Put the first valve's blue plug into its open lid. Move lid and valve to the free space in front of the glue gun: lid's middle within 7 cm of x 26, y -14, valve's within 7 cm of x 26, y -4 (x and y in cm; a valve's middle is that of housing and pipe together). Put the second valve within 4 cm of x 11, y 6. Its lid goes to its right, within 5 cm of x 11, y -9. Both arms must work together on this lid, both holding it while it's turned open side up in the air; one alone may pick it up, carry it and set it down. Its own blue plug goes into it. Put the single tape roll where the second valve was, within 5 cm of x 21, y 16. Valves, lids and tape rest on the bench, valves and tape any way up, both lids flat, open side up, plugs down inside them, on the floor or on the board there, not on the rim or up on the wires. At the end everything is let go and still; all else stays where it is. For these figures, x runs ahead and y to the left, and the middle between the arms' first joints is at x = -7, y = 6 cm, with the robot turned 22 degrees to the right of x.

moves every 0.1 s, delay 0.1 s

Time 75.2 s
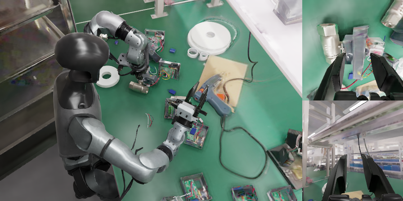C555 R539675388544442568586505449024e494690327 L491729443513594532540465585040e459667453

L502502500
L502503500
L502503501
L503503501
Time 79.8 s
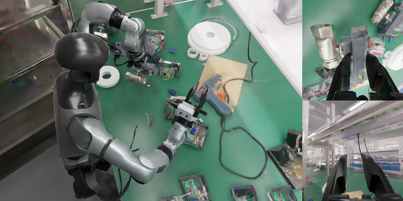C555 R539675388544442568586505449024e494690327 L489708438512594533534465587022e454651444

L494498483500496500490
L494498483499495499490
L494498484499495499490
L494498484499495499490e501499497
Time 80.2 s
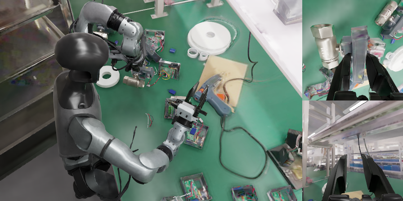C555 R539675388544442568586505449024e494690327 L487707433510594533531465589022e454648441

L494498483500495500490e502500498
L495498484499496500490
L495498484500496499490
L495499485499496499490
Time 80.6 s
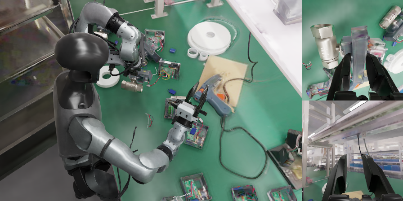C555 R539675388544442568586505449024e494690327 L485707428508594534526465590022e455647439

L494499483499496499490
L494499483499495499490
L493499483500495499490
L493500483500495499490e503498494
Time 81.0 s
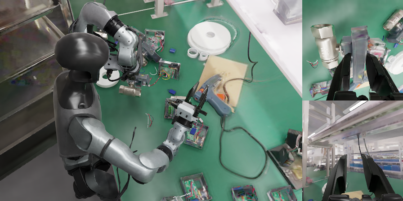C555 R539675388544442568586505449024e494690327 L483708423507594535523465591022e455645437

L493500483499495500490e504499495
L495499485499496500490
L497503488499496499490
L497507489500497499490
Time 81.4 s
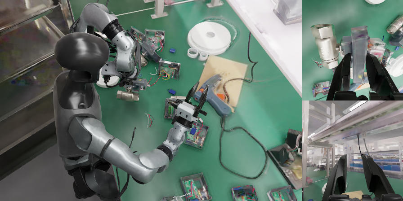C555 R539675388544442568586505449024e494690327 L481708418505593535518464592022e456644434

L497510489499497499490
L497510490e508503497
L497509491499497500490e508505500
L497508492
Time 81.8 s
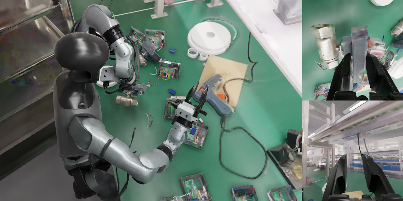C555 R539675388544442568586505449024e494690327 L479712414505593535516464592022e458644431

L498506493500498499490
L498506493
L498506494499498500490
L498505494
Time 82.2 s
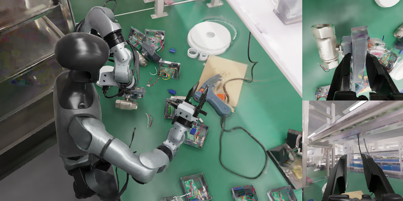C555 R539675388544442568586505449024e494690327 L479715412505593536515464592022e460645430

L499503496
L499504497499498500490
L499504498
L499505498
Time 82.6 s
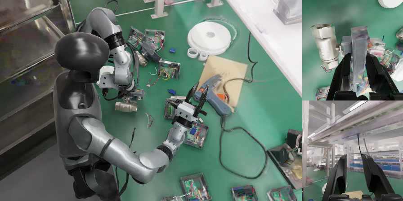C555 R539675388544442568586505449024e494690327 L478716411504593535513464592022e461646429

L500504498e505505502
L500504499e505505502
L501503499
L502502500
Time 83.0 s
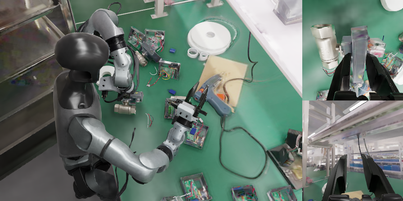C555 R539675388544442568586505449024e494690327 L477718411502594535513465593022e463647429

L502503499
L501503499
L501503499
L501503499
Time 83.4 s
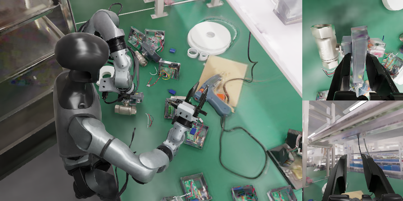C555 R539675388544442568586505449024e494690327 L477720410503594535513465593022e464647429

L501504499
L501504499
L501503500
hold
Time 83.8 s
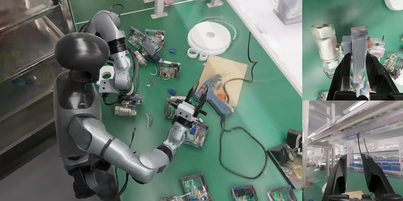C555 R539675388544442568586505449024e494690327 L477721410503594535513465593022e465648428

hold
hold
hold
L501503501501499499490
L500507500
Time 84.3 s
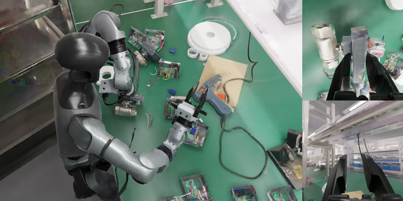C555 R539675388544442568586505449024e494690327 L477721410503594535513465593022e465648428

L500509500502499500490
L500509501
L501508501
L501507501501500499490
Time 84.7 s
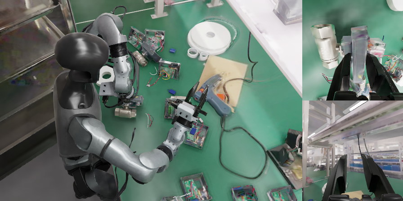C555 R539675388544442568586505449024e494690327 L477724410503593537512463592022e467649426

L500506501
L500506501
L500505501
L500505501501500500490
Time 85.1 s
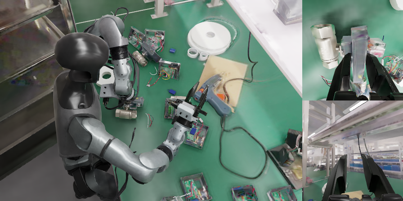C555 R539675388544442568586505449024e494690327 L477727410503593537512462592022e468650425

L500504500
L500504500
L501504500501500499490
L501504501
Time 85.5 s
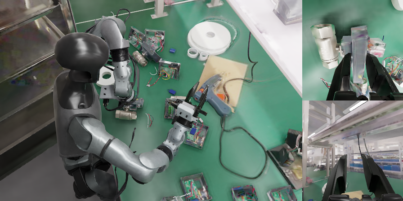C555 R539675388544442568586505449024e494690327 L477728410503592538512462592022e469651424

L500504501
L500504501
L500504501
L500504501501500500490
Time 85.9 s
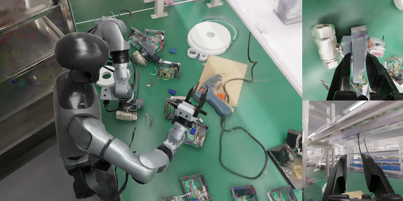C555 R539675388544442568586505449024e494690327 L477730410504592539512461591022e470652424

L500504501
L499503501
L499503501501500500516
L499503501501500500516
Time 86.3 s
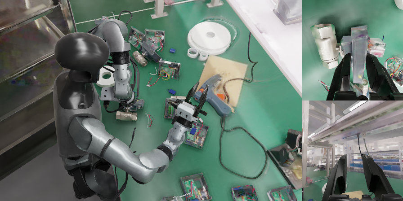C555 R539675388544442568586505449024e494690327 L477730410504592539512461591022e470652423

L499502501501500500513
Le502504504
Le502504504
hold
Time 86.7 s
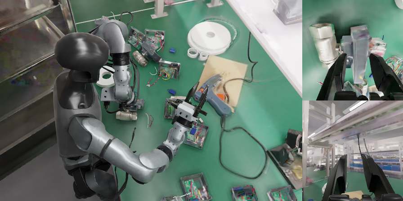C555 R539675388544442568586505449024e494690327 L478731411505591541511459590036e471653423

hold
hold
hold
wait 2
L499495498499500501520
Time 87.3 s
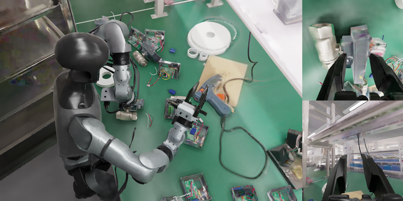C555 R539675388544442568586505449024e494690327 L478731411505591541511459591036e471653423

L499489497499500501520
L499484496500500501511
L499482495
L499482495500499501500
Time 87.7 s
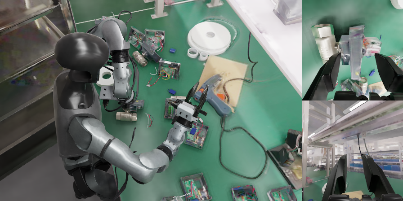C555 R539675388544442568586505449024e494690327 L477728410505591540513459590056e470652425

L499484495
L495487499498501508500
L490490503496502514500
L490493504496502514500
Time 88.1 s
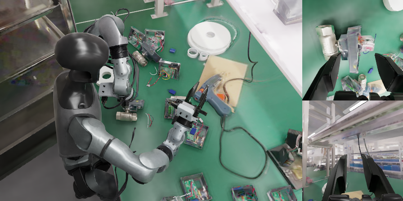C555 R539675388544442568586505449024e494690327 L476723410500592539516461591056e468650426

L489495506496503514500
L488497508496503515500
L488498508496503515500
L489499509496502512500
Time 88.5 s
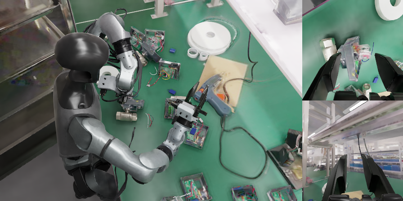C555 R539675388544442568586505449024e494690327 L472722412485593535526470592056e468653432

L490500510496501510500e497501507
L490501512496500510500e496501507
L491502513497500510500
L493501511497500508500
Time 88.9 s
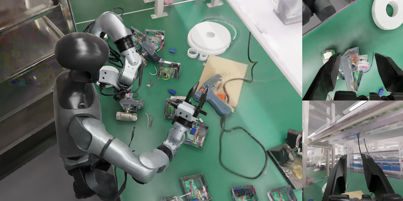C555 R539675388544442568586505449024e494690327 L467722416472591530531478593056e467654435

L493502511498500506500
L494503513498499504500
L493504514498499504500
L492505515498499505500
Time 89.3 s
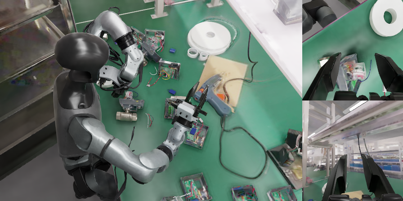C555 R539675388544442568586505449024e494690327 L465723420465590527531484594056e466656440

L492504514497499505500
L492504514497499505500
L492504514497499504500
L494504513498499504500
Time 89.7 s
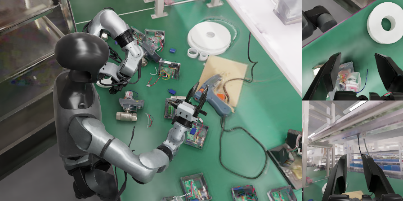C555 R539675388544442568586505449024e494690327 L461724425459589523530490595056e463659445

L495504513498499503500
L495505514499499502500
L495505515498498502500
L495505515498498502500
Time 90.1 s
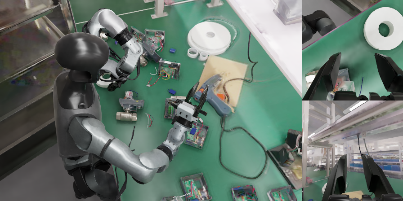C555 R539675388544442568586505449024e494690327 L459726429456588519529493596056e461662449

L495505514498498502500
L495504513
L496504511499498501500
L497503510
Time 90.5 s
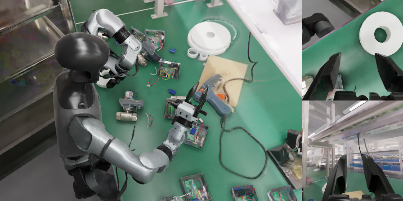C555 R539675388544442568586505449024e494690327 L457728434454587517527496596056e458664452

L497503509499498502500
L497503508
L498502506
L499502505499499500500
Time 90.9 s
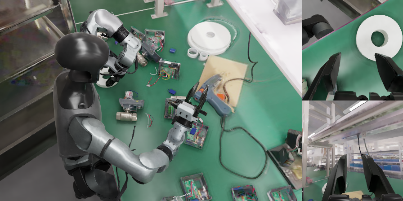C555 R539675388544442568586505449024e494690327 L455729437452586514525498597056e456666454

L499502505
L499502506499499500500
L500501505
L500501504499499500500
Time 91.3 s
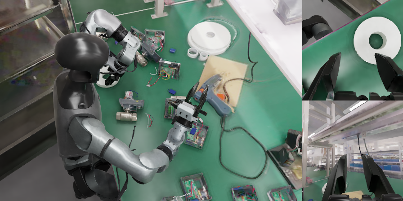C555 R539675388544442568586505449024e494690327 L455730439451586513524498597056e454667455

L500501503
L500501503
L500501503499499500500
L500501504
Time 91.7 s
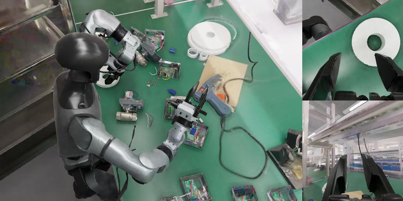C555 R539675388544442568586505449024e494690327 L454730440451586512523499597056e453668456

L500501504
L500501503
L500501503499499500500
L500501503
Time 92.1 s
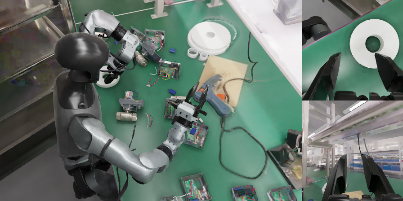C555 R539675388544442568586505449024e494690327 L453731442450586511522500598056e452669457

L501501503
L501501503
L501501502
hold
